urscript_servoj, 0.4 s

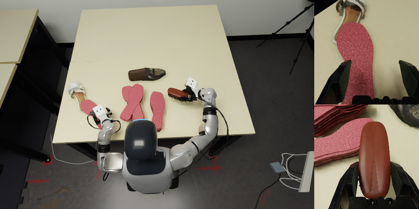R joints -65 -64 30 40 37 18 77, 367 -194 149, 38 72 -58, 88 -47 -1, 43. L joints -18 29 12 -28 -53 52 54, 327 277 64, 78 46 -43, 50 -87 -2, 69. Camera -139 -43 1031, 46 -1 -89, -5 -100 -1
servoj([-1.1337, -1.1135, 0.5261, 0.6918, 0.6432, 0.3188, 1.3436]) # right
rq_move(122) # right
servoj([-0.3093, 0.5129, 0.2042, -0.4864, -0.9189, 0.9011, 0.9454]) # left
rq_move(40) # left

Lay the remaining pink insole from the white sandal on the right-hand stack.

rq_move(255) # right
servoj([-0.2674, 0.5396, 0.2267, -0.4035, -0.8736, 0.8294, 0.8630]) # left
rq_move(36) # left
